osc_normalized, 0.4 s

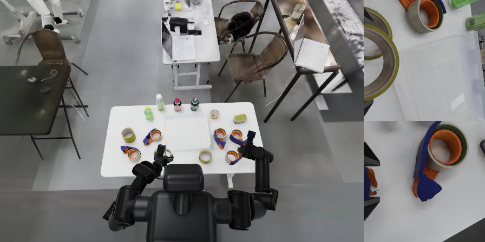R 445 -407 79, 32 -10 -94, -31 -95 -1, 44. L 406 139 89, 69 -14 -71, -20 -98 0, 90. Camera -100 -17 1474, 49 3 -87, 3 -100 -2

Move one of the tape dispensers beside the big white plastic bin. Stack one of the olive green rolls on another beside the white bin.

[-0.026, 0.098, 0.054, -0.006, -0.008, 0.460, 1.00, 0.004, -0.351, 0.006, -0.009, -0.004, -0.149, 0.08]
